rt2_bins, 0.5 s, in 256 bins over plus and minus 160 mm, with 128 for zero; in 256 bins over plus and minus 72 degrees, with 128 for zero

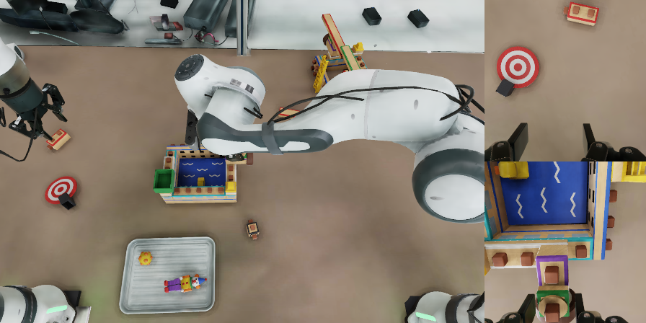R 440 8 131, 1 -28 -96, 100 4 0, 43. L 440 496 241, -1 -1 -100, 94 -33 0, 58. Camera 11 -1 904, 45 0 -89, 2 -100 1

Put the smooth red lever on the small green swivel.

0 161 102 149 128 128 125 128 128 128 128 128 128 128 87
